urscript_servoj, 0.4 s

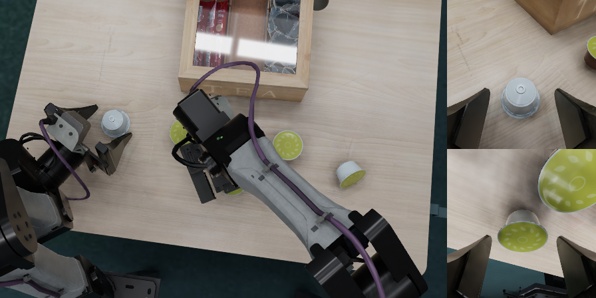R joints 47 111 76 -51 1 17, 222 20 38, 7 3 -100, 50 -87 0, 80. L joints 35 104 11 69 63 20, 301 260 35, 85 -50 -19, -50 -86 3, 80. Camera 98 21 950, 20 3 -98, 14 -99 0
servoj([0.8258, 1.9423, 1.3350, -0.8971, 0.0251, 0.3013]) # right
rq_move(20) # right
servoj([0.6032, 1.8217, 0.1924, 1.2011, 1.0979, 0.3576]) # left
rq_move(20) # left

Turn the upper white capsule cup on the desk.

servoj([0.7631, 1.7311, 1.2473, -0.9028, 0.0169, 0.1935]) # right
rq_move(19) # right
servoj([0.5717, 1.9596, 0.2033, 1.3776, 1.0623, 0.3244]) # left
rq_move(21) # left
